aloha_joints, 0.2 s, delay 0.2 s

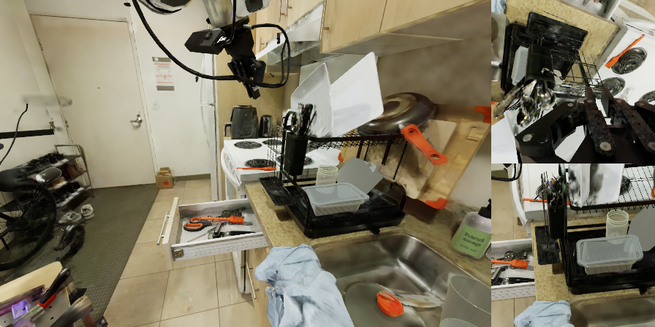R joints -3 -6 -14 -101 12 125 -5, 630 -162 434, 52 3 -85, 22 96 17, 15. Camera 203 -505 432, 71 61 -35, 66 -75 1
[-0.049, -0.102, -0.251, -1.769, 0.207, 2.182, -0.089, 0.17]

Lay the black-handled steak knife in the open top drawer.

[-0.127, 0.085, -0.375, -1.485, 0.442, 2.125, -0.321, 0.17]
